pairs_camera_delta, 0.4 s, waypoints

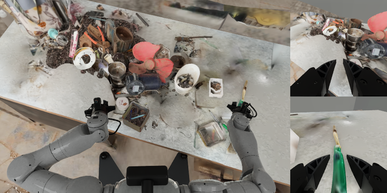R 585 62 1310, 42 -38 82, 86 46 -23, 48. L -232 31 1123, -14 -41 90, 98 -16 8, 30. Camera 1219, 1 -43 -90

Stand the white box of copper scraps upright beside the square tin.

R: position x=-3 y=+0 z=-10 rotation rx=-0.2 ry=-0.3 rz=+0.2 grip=+1 | L: position x=+0 y=+0 z=+0 rotation rx=+0.0 ry=-0.1 rz=+0.0 grip=+1
